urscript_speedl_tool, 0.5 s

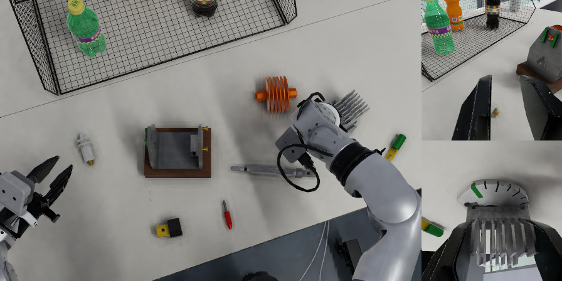R 225 873 325, 39 87 30, -60 -1 80, 46. L -247 790 217, 53 20 83, 84 0 -54, 24. Camera 917, 0 95 31, 100 0 0

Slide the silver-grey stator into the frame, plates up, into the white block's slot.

speedl(in_tool([-0.010, -0.005, -0.164, -0.19, 0.00, -0.35]), a=5) # right
rq_move(255) # right
speedl(in_tool([0.000, 0.000, 0.000, 0.00, 0.00, 0.00]), a=5) # left
rq_move(180) # left
